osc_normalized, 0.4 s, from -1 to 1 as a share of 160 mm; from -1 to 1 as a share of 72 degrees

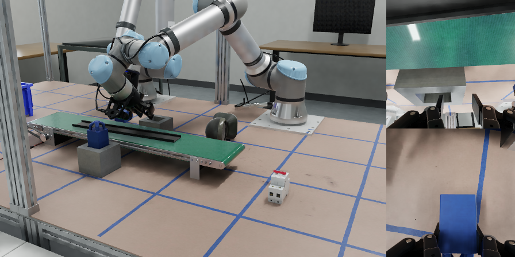R 334 -212 46, 32 3 -95, 14 -99 2, 46. L 442 -34 92, -73 1 -68, -3 -100 2, 44. Camera 1584 780 505, -83 -45 -32, -48 88 0

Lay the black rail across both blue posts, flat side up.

[0.105, 0.260, 0.317, -0.164, -0.115, 0.322, 0.88, 0.293, -0.039, 0.128, -0.183, -0.161, -0.241, -0.68]
